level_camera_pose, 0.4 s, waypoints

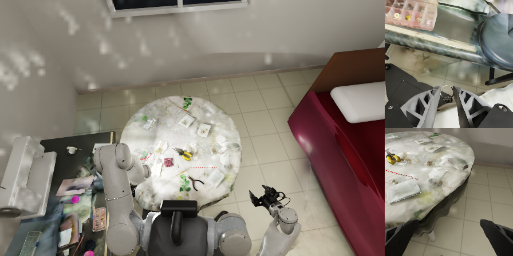R 369 1181 329, -30 59 75, 93 0 37, 82. L -384 1266 346, -51 85 -13, -38 -9 92, 17. Camera 1305, 1 85 53, 100 -1 0
R592795332470559575593500537082 L404816336449585487462491592017

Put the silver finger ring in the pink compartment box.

L375819309449581473452499588002
